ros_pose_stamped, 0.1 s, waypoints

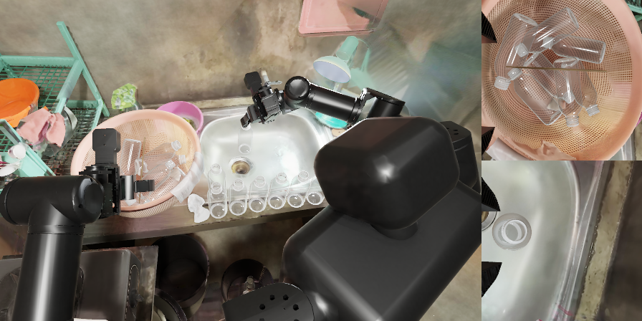R 597 -242 89, 46 -12 -88, -26 -97 0, 52. L 491 263 274, 46 -32 -83, -58 -82 -1, 80. Camera -4 316 972, 45 -38 -81, -63 -78 2
right_pose: {position: {x: 0.5970, y: -0.2417, z: 0.0888}, orientation: {x: 0.961, y: -0.126, z: 0.243, w: 0.033}}
right_gripper: {position: 0.0521}
left_pose: {position: {x: 0.4909, y: 0.2630, z: 0.2737}, orientation: {x: 0.912, y: -0.290, z: 0.277, w: 0.085}}
left_gripper: {position: 0.0804}

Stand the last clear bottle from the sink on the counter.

right_pose: {position: {x: 0.6170, y: -0.2423, z: 0.0810}, orientation: {x: 0.958, y: -0.150, z: 0.241, w: 0.037}}
right_gripper: {position: 0.0519}
left_pose: {position: {x: 0.4907, y: 0.2632, z: 0.2736}, orientation: {x: 0.911, y: -0.293, z: 0.277, w: 0.084}}
left_gripper: {position: 0.0799}
